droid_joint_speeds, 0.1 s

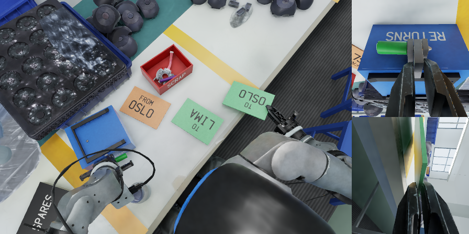R joints 59 -23 -13 17 -58 -26 -58, 2 -354 31, 90 -38 -20, 18 -7 98, 3. L joints -96 60 -89 -20 39 -34 -54, 283 56 98, 40 -18 -90, 42 91 0, 8. Camera 102 10 690, 18 -25 -95, -82 -57 0

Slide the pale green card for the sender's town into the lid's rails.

[0.22, -0.01, -0.09, -0.36, 0.13, 0.00, 0.16, 1.00, 0.00, 0.00, 0.00, 0.00, 0.00, 0.00, 0.00, 1.00]
